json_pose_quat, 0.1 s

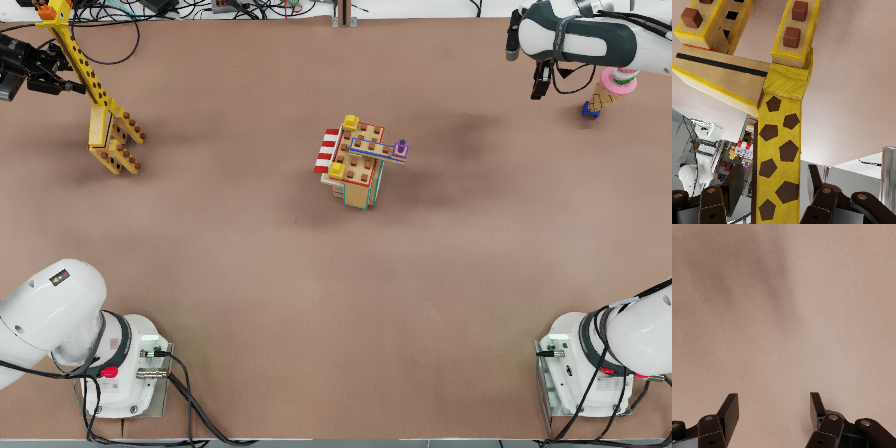R 595 -461 173, -6 -18 -98, 97 -25 -1, 63. L 578 620 230, -10 -88 -47, 97 2 -23, 57. Camera -89 23 1038, 35 1 -94, 0 -100 -1
{"right": {"position": [0.595, -0.461, 0.173], "rotation": [0.054, 0.788, 0.608, -0.078], "gripper": 0.063}, "left": {"position": [0.578, 0.620, 0.230], "rotation": [0.291, 0.557, 0.651, -0.426], "gripper": 0.057}}

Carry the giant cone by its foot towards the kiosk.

{"right": {"position": [0.619, -0.499, 0.149], "rotation": [0.098, 0.782, 0.598, -0.145], "gripper": 0.062}, "left": {"position": [0.578, 0.624, 0.234]}}
